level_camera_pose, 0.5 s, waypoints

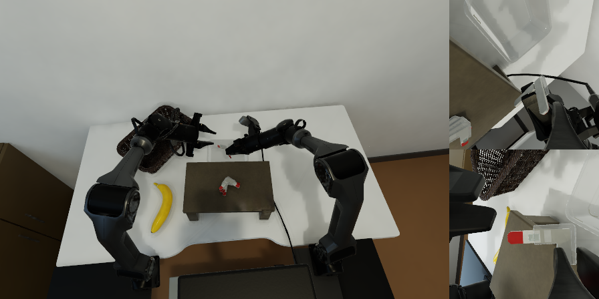R 6 775 468, -82 57 1, 54 77 34, 14. L -62 717 488, 73 63 27, 23 -59 78, 30. Camera 924, -1 85 52, 100 2 0
R502694367418557501554577534014 L484679372573563527523441578030

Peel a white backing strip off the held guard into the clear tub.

R509703382412544520548585523000 L494688382572564526478486597030
